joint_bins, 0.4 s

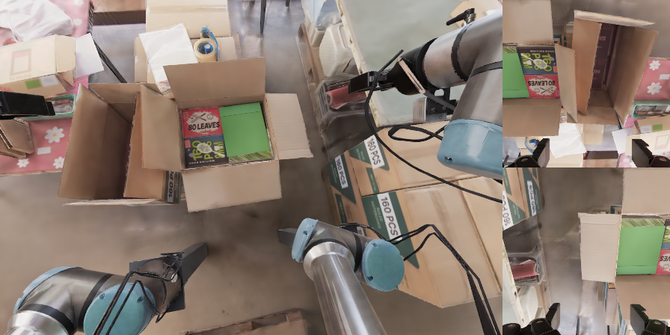R joints 64 -120 119 -110 -80 -24, 410 -305 456, 42 0 -91, 0 100 0, 78. L joints 72 -125 113 -104 -81 -16, 382 362 521, 47 1 -88, 1 100 1, 87. Camera 155 36 850, 24 -11 -96, -15 -99 7

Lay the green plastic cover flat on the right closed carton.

173 178 133 89 111 168 181 128 128 128 128 128 128 254
